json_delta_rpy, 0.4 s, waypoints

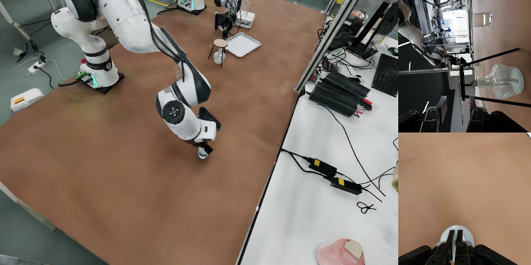R 702 -676 87, 19 39 -90, 91 -41 2, 7. L 433 95 130, 26 -97 -1, 6 3 -100, 36. Camera 858 -1137 869, -22 53 -82, 88 47 7

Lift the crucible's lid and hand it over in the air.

{"right": {"position": {"x": -65.8, "y": 100.9, "z": 50.0}, "rotation": {"roll": 0.1, "pitch": 1.5, "yaw": -0.1}, "grip": 0.00}, "left": {"position": {"x": -13.5, "y": 4.1, "z": 90.0}, "rotation": {"roll": 21.0, "pitch": -21.8, "yaw": -16.1}, "grip": 0.40}}
